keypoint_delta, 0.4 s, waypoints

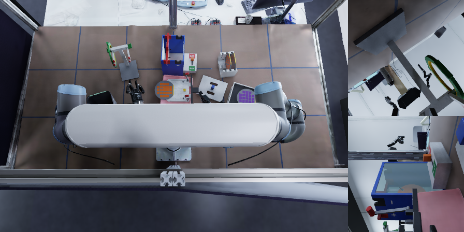R 181 1495 493, -56 0 83, 0 100 0, 36. L -306 1421 557, -28 14 95, -80 -58 -14, 42. Camera 1607, -1 98 21, 100 1 0

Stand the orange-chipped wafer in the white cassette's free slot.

R500500500500505500500496500 L520522434626442523591485495
